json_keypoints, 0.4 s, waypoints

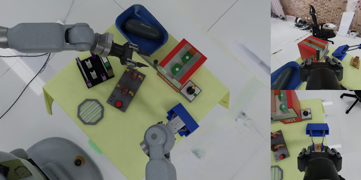R 534 -232 164, 24 -2 -97, -11 -99 -1, 44. L 676 26 201, 52 -67 -53, -79 -62 0, 43. Camera 361 -228 1448, 15 16 -98, 72 -69 0
{"right": {"points": [504.2, -230.1, 280.0, 537.2, -200.3, 164.0, 530.0, -264.2, 163.3]}, "left": {"points": [613.2, 106.0, 265.5, 650.7, 6.5, 201.5, 700.5, 45.5, 201.4]}}

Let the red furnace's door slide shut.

{"right": {"points": [506.8, -229.6, 277.9, 539.9, -201.3, 161.8, 532.9, -262.9, 161.4]}, "left": {"points": [613.3, 106.2, 265.4, 650.5, 6.5, 201.4, 700.8, 45.7, 201.3]}}
